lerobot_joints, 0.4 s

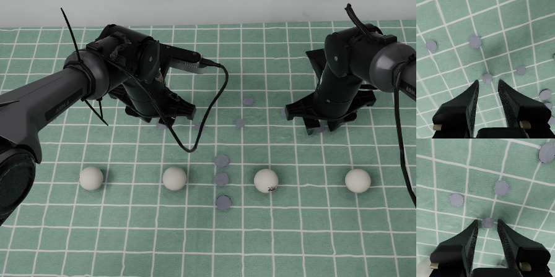R joints 18 121 -82 -1 52 7, 393 -185 14, 4 0 -100, 17 -98 1, 36. L joints -26 122 -88 -1 52 -7, 401 102 34, 13 -3 -99, -31 -95 -1, 34. Camera 10 -13 689, 47 4 -88, 0 -100 -4
{"right_j1.pos": 17.8, "right_j2.pos": 120.8, "right_j3.pos": -81.6, "right_j4.pos": -1.4, "right_j5.pos": 52.4, "right_j6.pos": 7.0, "right_grip.pos": 36, "left_j1.pos": -25.7, "left_j2.pos": 121.7, "left_j3.pos": -88.5, "left_j4.pos": -1.5, "left_j5.pos": 52.2, "left_j6.pos": -6.5, "left_grip.pos": 34}

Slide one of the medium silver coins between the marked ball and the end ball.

{"right_j1.pos": 17.9, "right_j2.pos": 120.9, "right_j3.pos": -81.3, "right_j4.pos": -1.1, "right_j5.pos": 52.0, "right_j6.pos": 7.0, "right_grip.pos": 16, "left_j1.pos": -25.5, "left_j2.pos": 122.2, "left_j3.pos": -88.1, "left_j4.pos": -1.6, "left_j5.pos": 51.4, "left_j6.pos": -6.3, "left_grip.pos": 33}
